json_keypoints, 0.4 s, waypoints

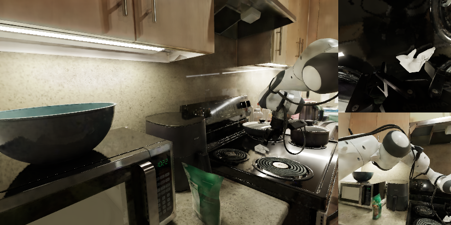R 596 -527 45, 30 -3 -95, 9 100 0, 89. Camera 161 471 395, 81 -57 -15, -58 -81 -5
{"arm": {"points": [561.0, -522.8, 159.7, 591.4, -580.9, 45.4, 601.5, -472.3, 44.9]}}

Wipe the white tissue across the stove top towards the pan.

{"arm": {"points": [550.5, -517.1, 228.9, 582.1, -574.3, 114.6, 592.2, -466.0, 114.9]}}
